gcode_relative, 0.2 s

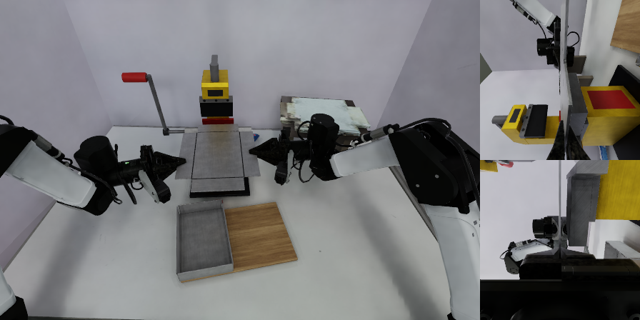R 415 -30 178, -9 100 0, 1 0 -100, 2. L 370 156 177, 31 -95 0, 1 0 -100, 2. Camera -85 3 589, 75 0 -66, 1 -100 1

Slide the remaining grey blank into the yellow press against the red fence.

T1 G91 G1 X8.6 Y1.3 Z-1.2 A0.0 B0.1 C-0.2 S0.0
T2 G91 G1 X8.7 Y0.8 Z-0.8 A0.0 B-0.1 C0.1 S0.0
